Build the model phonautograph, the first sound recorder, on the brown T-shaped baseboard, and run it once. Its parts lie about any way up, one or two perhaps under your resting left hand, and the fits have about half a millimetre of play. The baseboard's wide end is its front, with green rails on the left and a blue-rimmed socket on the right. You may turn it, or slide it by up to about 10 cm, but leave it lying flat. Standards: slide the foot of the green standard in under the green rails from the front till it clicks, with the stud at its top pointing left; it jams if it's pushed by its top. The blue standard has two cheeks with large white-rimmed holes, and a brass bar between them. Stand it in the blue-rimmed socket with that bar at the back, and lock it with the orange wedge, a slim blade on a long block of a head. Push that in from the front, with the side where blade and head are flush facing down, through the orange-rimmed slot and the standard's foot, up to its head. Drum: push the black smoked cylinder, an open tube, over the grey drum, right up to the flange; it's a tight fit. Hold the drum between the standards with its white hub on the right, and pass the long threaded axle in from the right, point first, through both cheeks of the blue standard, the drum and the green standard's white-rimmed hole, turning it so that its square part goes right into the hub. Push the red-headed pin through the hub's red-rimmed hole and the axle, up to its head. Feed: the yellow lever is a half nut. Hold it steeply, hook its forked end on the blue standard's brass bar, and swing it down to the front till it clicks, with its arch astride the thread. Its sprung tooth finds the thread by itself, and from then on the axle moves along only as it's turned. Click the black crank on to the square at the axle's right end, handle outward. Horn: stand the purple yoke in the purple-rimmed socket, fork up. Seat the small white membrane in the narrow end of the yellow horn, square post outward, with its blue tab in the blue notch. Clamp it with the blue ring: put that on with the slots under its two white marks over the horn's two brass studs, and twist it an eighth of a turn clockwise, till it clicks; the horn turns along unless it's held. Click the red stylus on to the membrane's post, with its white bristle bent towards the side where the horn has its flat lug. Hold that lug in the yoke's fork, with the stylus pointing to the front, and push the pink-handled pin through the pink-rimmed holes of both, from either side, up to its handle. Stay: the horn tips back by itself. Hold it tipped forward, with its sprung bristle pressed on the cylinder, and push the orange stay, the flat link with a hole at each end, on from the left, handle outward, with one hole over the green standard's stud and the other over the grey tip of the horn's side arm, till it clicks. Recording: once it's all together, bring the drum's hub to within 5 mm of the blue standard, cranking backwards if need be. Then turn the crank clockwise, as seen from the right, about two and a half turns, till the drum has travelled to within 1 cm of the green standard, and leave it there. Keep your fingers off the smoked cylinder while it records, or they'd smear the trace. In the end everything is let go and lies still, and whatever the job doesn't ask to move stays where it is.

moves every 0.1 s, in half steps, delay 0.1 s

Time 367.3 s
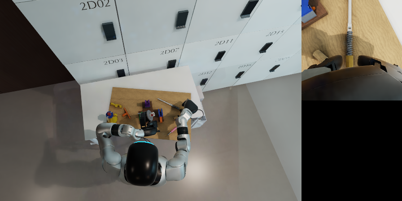C569 R560783346459588524546497589026e552747280 L502746321490518598551585489056e449730298

R490516502
R490510502
R490504502
R490502502
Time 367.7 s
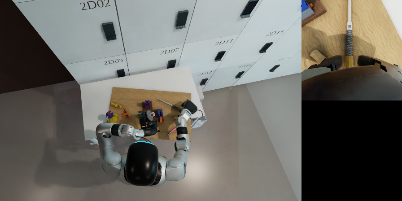C569 R560785346460588524546497589026e551747280 L502746321490518598551585489056e449730298

R490500502
R490500502
R490500502
R495500502
R496500503
